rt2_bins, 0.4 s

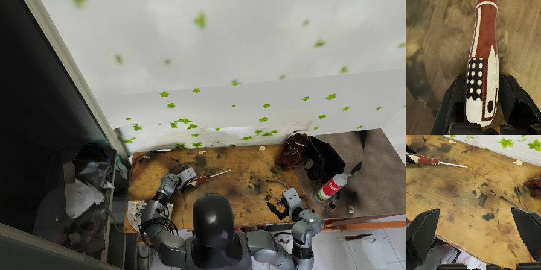R 178 -268 186, 73 36 -58, 42 -91 -3, 82. L 346 78 17, 20 -55 -81, -94 -34 0, 30. Camera -133 46 1145, 56 -4 -83, -9 -100 -1

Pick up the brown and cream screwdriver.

0 128 128 128 128 128 128 0 140 149 142 115 110 156 255
